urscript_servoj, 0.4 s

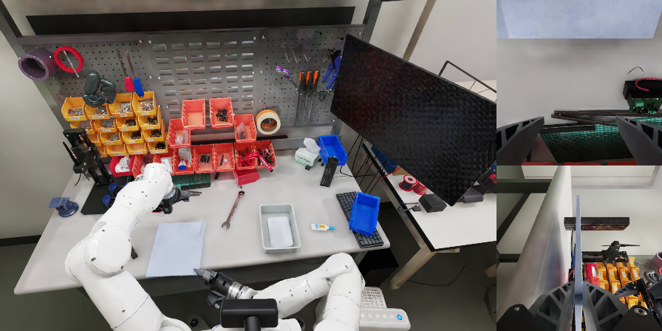R joints -21 -63 -35 -116 -19 38 -34, 317 207 44, 46 89 -1, 1 1 100, 7. L joints -54 -57 72 -77 24 -49 -15, 581 319 153, 39 2 -92, -4 100 0, 66. Camera -104 7 1058, 70 0 -71, 0 -100 0
servoj([-0.3619, -1.0922, -0.6115, -2.0296, -0.3341, 0.6567, -0.5908]) # right
rq_move(235) # right
servoj([-0.9438, -0.9986, 1.2547, -1.3421, 0.4117, -0.8610, -0.2591]) # left
rq_move(53) # left

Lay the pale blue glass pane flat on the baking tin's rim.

servoj([-0.3588, -1.0907, -0.6079, -2.0319, -0.3361, 0.6585, -0.5939]) # right
rq_move(255) # right
rq_move(51) # left
